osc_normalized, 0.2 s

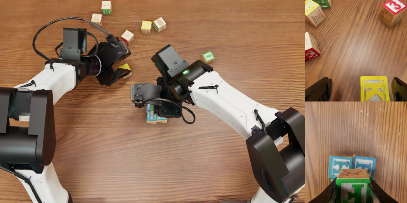R 291 6 65, 1 36 -93, 100 1 2, 29. L 434 107 49, 37 -64 -67, -88 -46 -5, 58. Camera 33 25 893, 31 -1 -95, -2 -100 0

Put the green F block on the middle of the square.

[-0.001, -0.003, -0.001, 0.000, 0.000, 0.000, 0.65, -0.001, 0.000, 0.002, 0.001, 0.005, -0.001, -0.21]
